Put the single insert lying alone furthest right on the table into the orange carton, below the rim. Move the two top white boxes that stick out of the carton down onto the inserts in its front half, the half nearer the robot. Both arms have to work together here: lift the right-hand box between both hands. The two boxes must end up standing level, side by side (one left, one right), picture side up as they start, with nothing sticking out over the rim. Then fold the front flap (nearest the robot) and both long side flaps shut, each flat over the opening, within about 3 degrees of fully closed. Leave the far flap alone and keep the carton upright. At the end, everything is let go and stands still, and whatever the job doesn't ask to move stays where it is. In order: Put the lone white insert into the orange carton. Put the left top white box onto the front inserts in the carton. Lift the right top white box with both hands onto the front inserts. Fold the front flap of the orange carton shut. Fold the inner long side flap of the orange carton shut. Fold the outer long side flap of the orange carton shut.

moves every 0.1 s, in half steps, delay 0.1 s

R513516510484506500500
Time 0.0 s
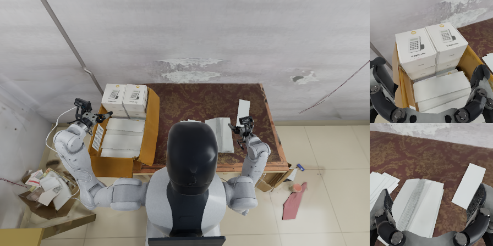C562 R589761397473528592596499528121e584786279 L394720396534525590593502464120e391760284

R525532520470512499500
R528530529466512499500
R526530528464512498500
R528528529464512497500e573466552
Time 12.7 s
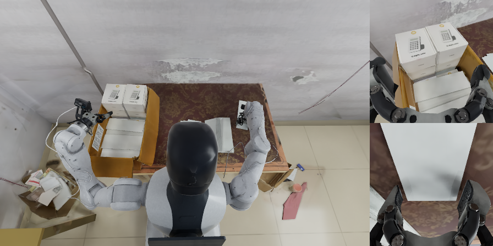C562 R616819416500600504597501477088e601737341 L394720396534525590593502464120e391760284

R499508496498500500486
R499508494498500500486
R499510494498498500486
R499510494498498500486
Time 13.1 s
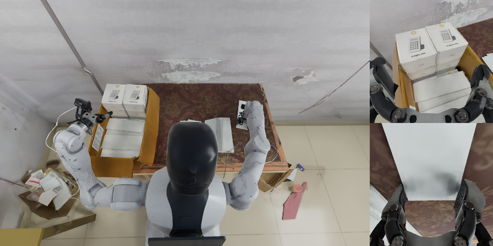C562 R616819417500600504597501477080e601736341 L394720396534525590593502464120e391760284

R499510494498500500493
R499510494498500500493
R499510494498500500493
R499510494
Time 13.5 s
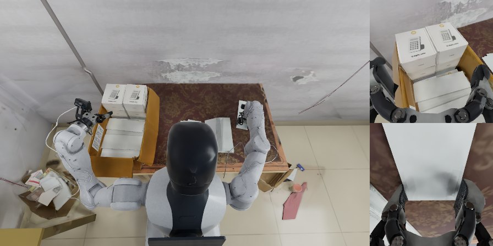C562 R616819417500600504597501477080e603736340 L394720396534525590593502464120e391760284

R499510494
R499510494
R499510494
R499510494
R499510494
R499510494
R499510494
R499510494
R499510494
R499510494
R499510494
R500510484
R502510472
R505510464
R508510463
R509510457
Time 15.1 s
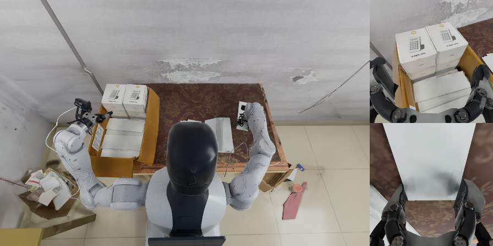C562 R616819413501600505597501478080e609737335 L394720396534525590593502464120e391760284

R510510451
R511510443
R511508439
R514510433496498499490
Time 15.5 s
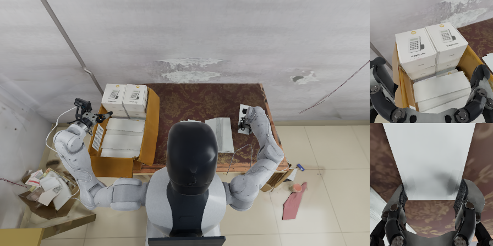C562 R618819404501600505597501477079e618737326 L394720396534525590593502464120e391760284

R514508433
R513508427
R514508423498498500490e544478440
R514508421e540476439
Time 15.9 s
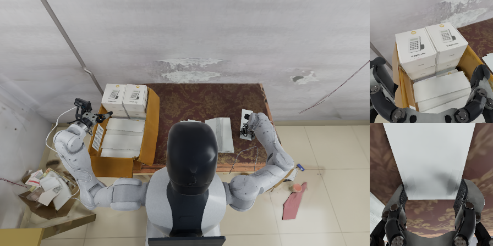C562 R620819392500600506598501479079e627734315 L394720396534525590593502464120e391760284

R519508418
R516508424
R512510433
R510508445
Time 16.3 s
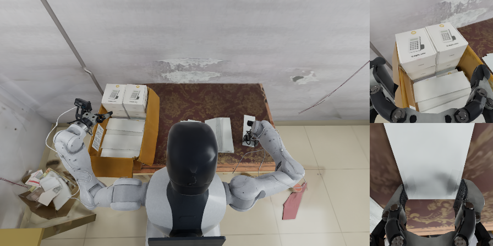C562 R623818380501600506598500479078e632730305 L394720396534525590593502464120e391760284

R500500500500500500490
R500500500500500500490
R495500507502498500492
R499502496500498500495
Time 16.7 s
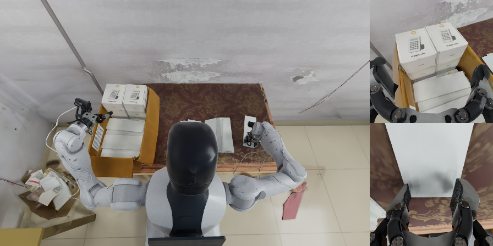C562 R623818379501600507598501479063e633730303 L394720396534525590593502464120e391760284

R498502498
R498504498
R498504498
R500480500500500500511
R500458502500500500511
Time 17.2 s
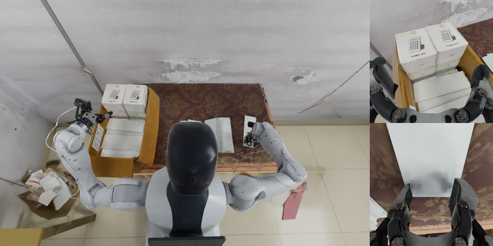C562 R623817378501600506598501480065e633729304 L394720396534525590593502464120e391760284

R510440540500500500540
R517432573498500500537
R515450589500500500537
R511470585502502502520
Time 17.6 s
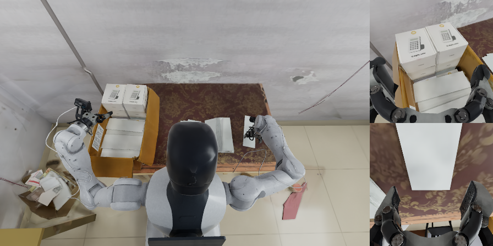C562 R625807388501600503598500480111e630729310 L394720396534525590593502464120e391760284

R512482569500502502509
R507486544
R504492537
R507496535
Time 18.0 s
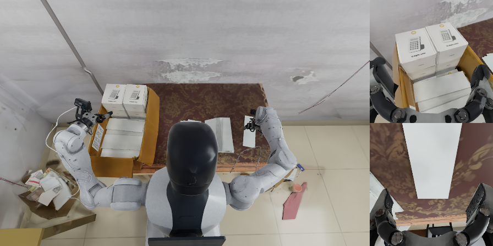C562 R627805398500600503598501480120e625730321 L394720396534525590593502464120e391760284

R507496535e474488538
R506496529e476484535
R509494524
R503494521500500500500
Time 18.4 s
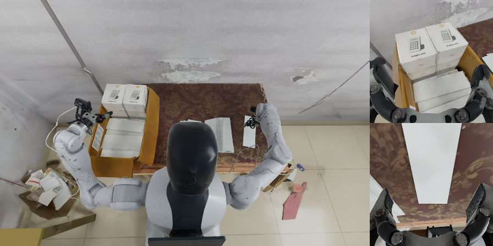C562 R628805404500600503598500480120e620729326 L394720396534525590593502464120e391760284

R501496518
R501498518
R504498517
R504496515
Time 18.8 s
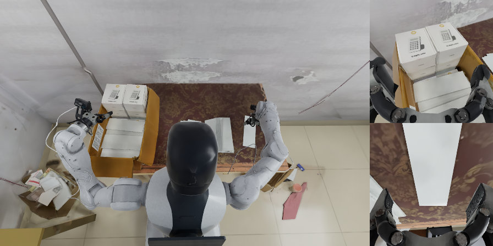C562 R629805407500600502598501480120e617728330 L394720396534525590593502464120e391760284

R502496510e488488514
R501496506e493488509
R504496503
R499496504
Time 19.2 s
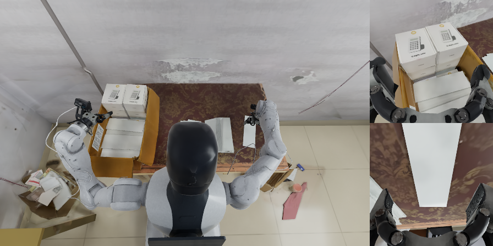C562 R629805407500600502598501480120e616727332 L394720396534525590593502464120e391760284

R499496504
R500496502
hold
hold
hold
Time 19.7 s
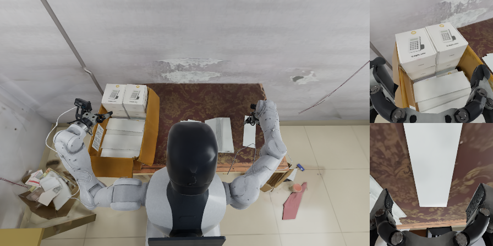C562 R629805408500600503598501480120e615728332 L394720396534525590593502464120e391760284

hold
R500526502498500500500
R500546502
R496552497
R498534498
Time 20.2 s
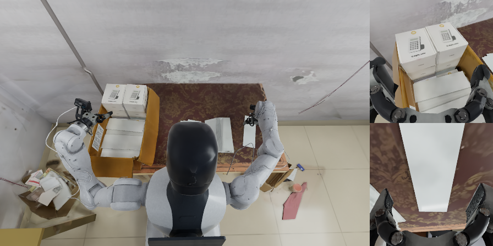C562 R629811408500600502598500480120e613730334 L394720396534525590593502464120e391760284

R498526498
R498526500
R498526498
R496522499
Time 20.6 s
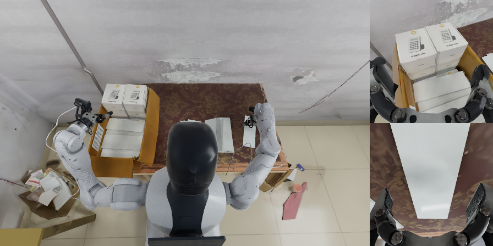C562 R630816408500600502598500480120e611732335 L394720396534525590593502464120e391760284

R496518499
R496514499
R498512500
R498512500
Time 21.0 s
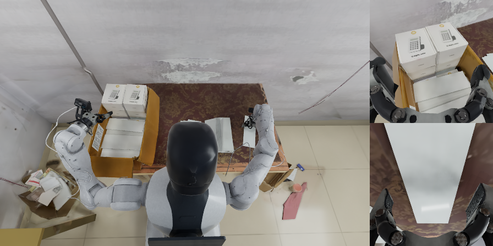C562 R630818408500600502598500480120e609733336 L394720396534525590593502464120e391760284

R496514499
R496514499
R496508499
R496504499
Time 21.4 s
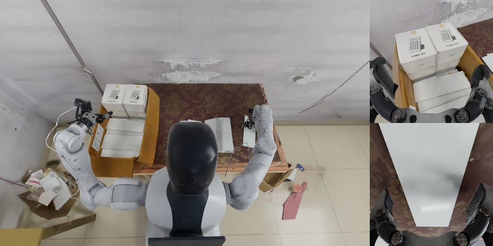C562 R630820408500600502598500480120e608734336 L394720396534525590593502464120e391760284

hold
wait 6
R500500500500500500493
R500500500500500498493
R500500500500500498486
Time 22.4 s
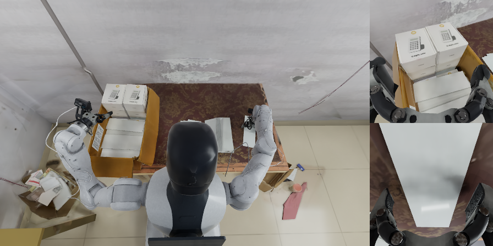C562 R629820408500600502598500480114e608734336 L394720396534525590593502464120e391760284

R504500499500500500486
R507500497500502500486
R505502497498502498486
R500504498498500498486
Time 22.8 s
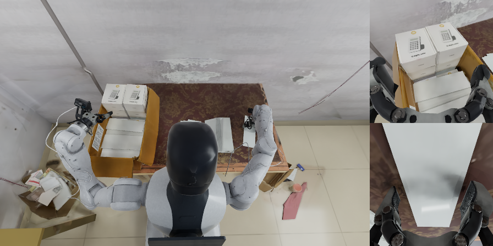C562 R629820409500600502598501479097e608734336 L394720396534525590593502464120e391760284

R501504496498500500486
R503504494498500498486
R501506494498500498486
R499508494498500500486
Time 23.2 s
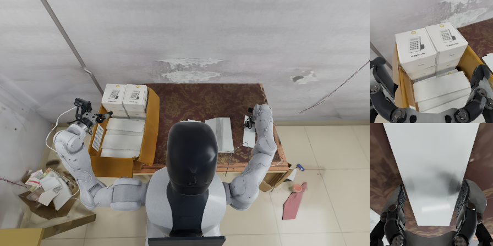C562 R629819409500600503598501479080e608734337 L394720396534525590593502464120e391760284

R501508494498500500486
R503508492498500498493
R501508492498500498493
R501508494498500500493
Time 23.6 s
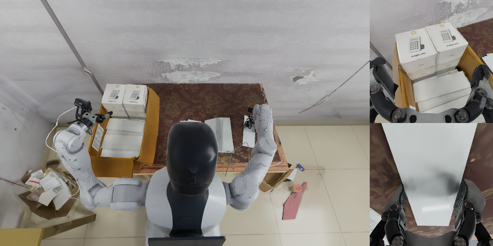C562 R629819409500600503598501479080e608734337 L394720396534525590593502464120e391760284

R501508494
R503508492
R501508492
R501508494
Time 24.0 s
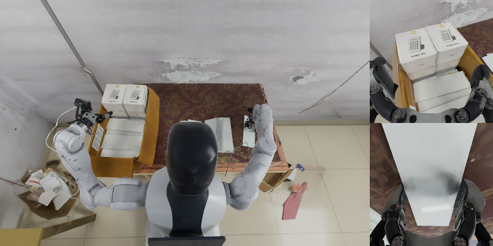C562 R629819409500600503598501479080e608734337 L394720396534525590593502464120e391760284

R501508494
R501508492
R501508492
R501508494
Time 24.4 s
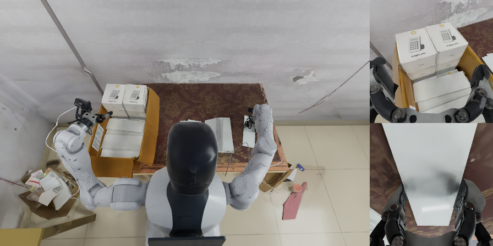C562 R629819409500600503598501479080e608734337 L394720396534525590593502464120e391760284

R501508494
R501508492
R501508492
R501508494
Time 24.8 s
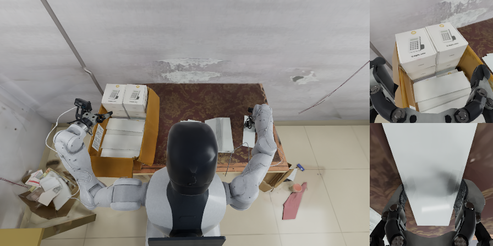C562 R629819409500600503598501479080e608734337 L394720396534525590593502464120e391760284

R501508494
R501508492
R501508492
R501508494
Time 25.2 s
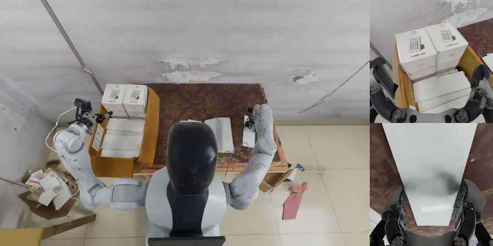C562 R629819409500600503598501479080e608734337 L394720396534525590593502464120e391760284

R501508494
R501508492
R501508492
R501508494
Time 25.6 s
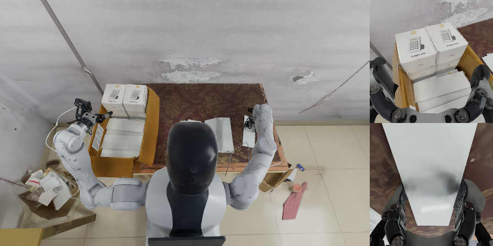C562 R629819409500600503598501479080e608734337 L394720396534525590593502464120e391760284

R501508494
R501508492
R501508492
R501508494
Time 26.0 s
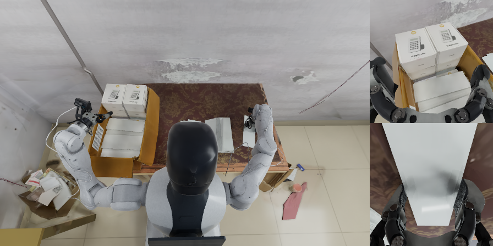C562 R629819409500600503598501479080e608734337 L394720396534525590593502464120e391760284

R501508494
R501508494
R501508492
R501508492
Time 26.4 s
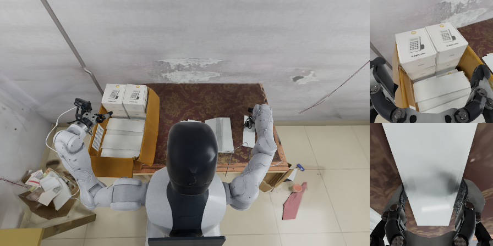C562 R629819409500600503598501479080e608734337 L394720396534525590593502464120e391760284

R501508494
R501508494
R501508492
R501508492
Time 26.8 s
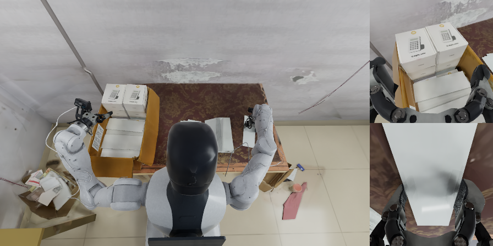C562 R629819409500600503598501479080e608734337 L394720396534525590593502464120e391760284

R501508494
R501508494
R501508492
R501508492
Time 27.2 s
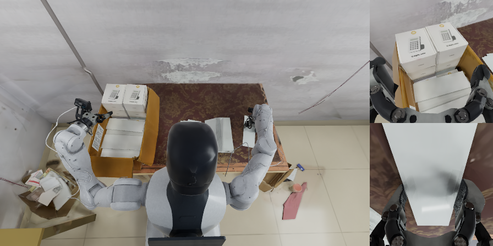C562 R629819409500600503598501479080e608734337 L394720396534525590593502464120e391760284

R501508494
R501508494
R501508494
R501508492
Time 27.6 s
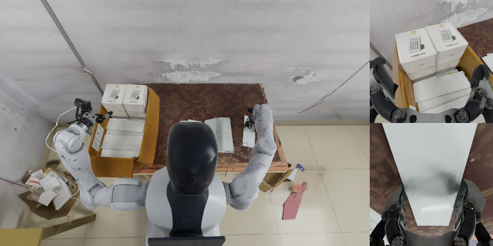C562 R629819409500600502598501479079e608734337 L394720396534525590593502464120e391760284

R501508492
R501508494
R501508494
R501508492
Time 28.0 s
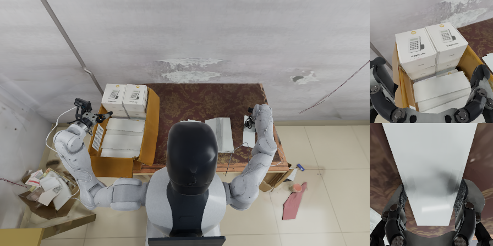C562 R629819409500600502598501479079e608734337 L394720396534525590593502464120e391760284

R501508492
R501508494
R501508494
R501508492
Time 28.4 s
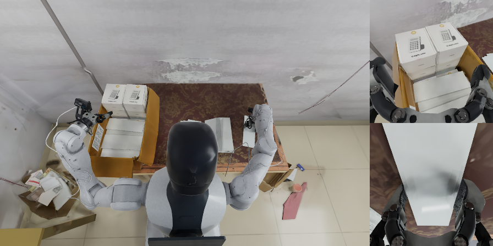C562 R629819409500600502598501479079e608734337 L394720396534525590593502464120e391760284

R501508492
R501508494
R501508494
R501508494
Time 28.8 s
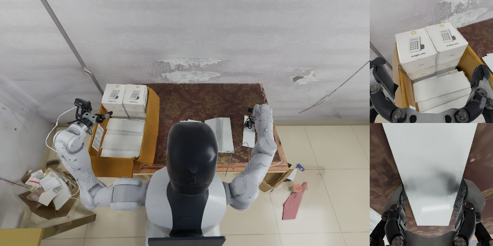C562 R629819409500600502598501479079e608734337 L394720396534525590593502464120e391760284

R501508492
R501508492
R501508494
R501508494
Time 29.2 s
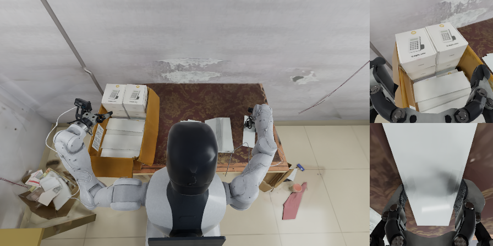C562 R629819409500600503598501479079e608734337 L394720396534525590593502464120e391760284

R501508494
R501508492
R501508492
R501508494
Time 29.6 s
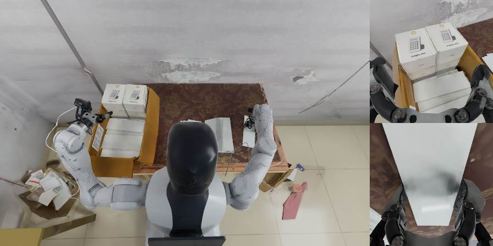C562 R629819409500600503598501479079e608734337 L394720396534525590593502464120e391760284

R501508494
R501508492
R501508494
R501508494
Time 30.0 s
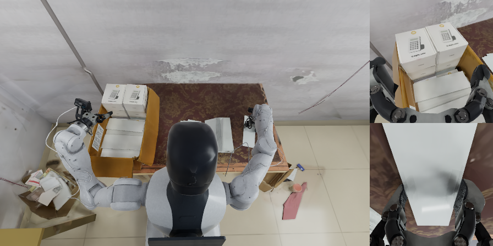C562 R629819409500600503598501479079e609734336 L394720396534525590593502464120e391759284

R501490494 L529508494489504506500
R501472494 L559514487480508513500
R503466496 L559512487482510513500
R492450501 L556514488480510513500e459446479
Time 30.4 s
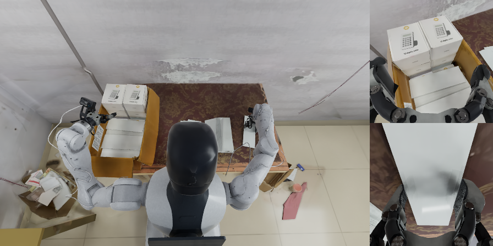C562 R629815408500600502598501479079e611732335 L402722394536536586592503460120e387755283

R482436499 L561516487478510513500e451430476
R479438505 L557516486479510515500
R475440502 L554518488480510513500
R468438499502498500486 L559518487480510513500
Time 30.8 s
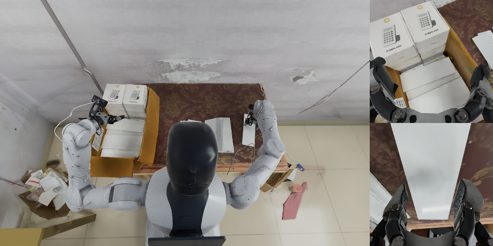C562 R624804408500600501598500479073e616727332 L413725391538552577589504454120e380742281

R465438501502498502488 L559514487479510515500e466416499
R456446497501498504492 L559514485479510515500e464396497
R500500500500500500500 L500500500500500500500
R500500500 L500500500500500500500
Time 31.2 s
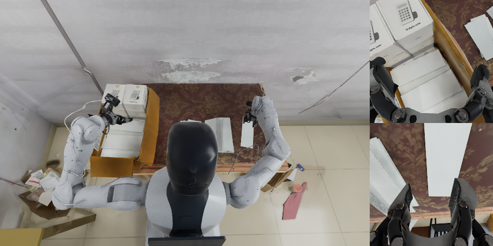C562 R618795408498600502598503481061e618724330 L422726389538561570586506449120e375730282

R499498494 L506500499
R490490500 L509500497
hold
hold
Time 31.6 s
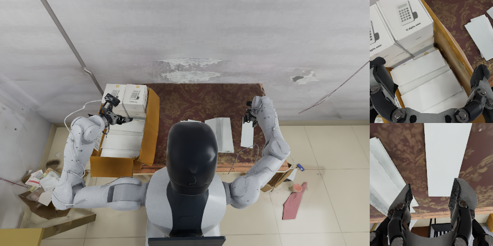C562 R618795407498600501598502480061e619724330 L423726389538562569586505449120e375730282

hold
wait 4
R505514493516500498493
R508530485531500493493
R512538474536500491486
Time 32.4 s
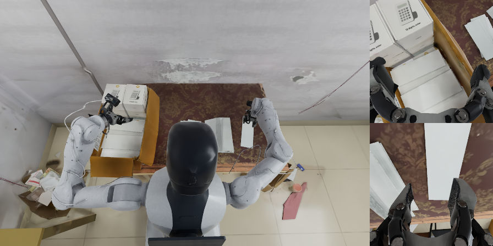C562 R620798407502599513598501479055e623724323 L423726389538562569586505449120e375730282

R506538473536498491486
R506536473535498493486
R507538471533500493486
R507540471534500491486
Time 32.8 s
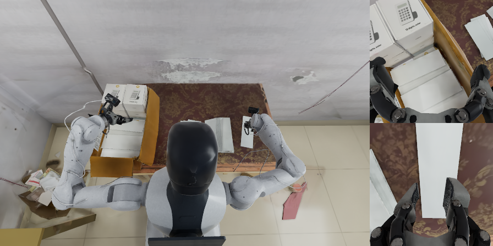C562 R622804404508591540598501479035e633726306 L423726389538562569586505449120e375730282

R504542472534500491486
R502532476517500495486
R501532480504500499486
R499526496504500501488
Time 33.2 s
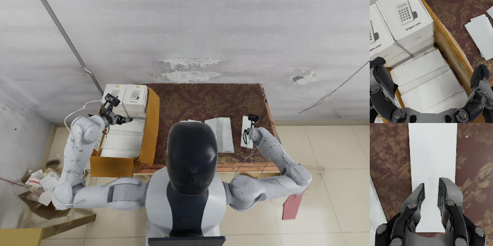C562 R623810401512583555598500479015e635726297 L423726389538562569586505449120e375730282

R499530492502500500491
R501524494502500500493
R496520497
R496516497500500500500
